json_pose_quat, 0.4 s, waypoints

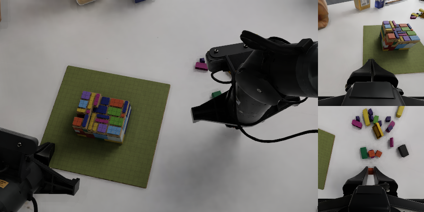R 232 -185 27, 11 -2 -99, -11 -99 1, 14. L 270 133 13, 62 -40 -68, -54 -84 0, 0. Camera 8 -3 688, 39 -9 -92, -27 -96 -2
{"right": {"position": [0.232, -0.185, 0.027], "rotation": [0.007, 0.997, -0.056, 0.057], "gripper": 0.014}, "left": {"position": [0.270, 0.133, 0.013], "rotation": [0.114, 0.879, -0.255, 0.385], "gripper": 0.000}}

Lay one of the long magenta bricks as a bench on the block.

{"right": {"position": [0.232, -0.182, 0.018], "rotation": [0.003, 0.997, -0.026, 0.071], "gripper": 0.009}, "left": {"position": [0.267, 0.135, 0.008], "rotation": [0.110, 0.884, -0.264, 0.369]}}
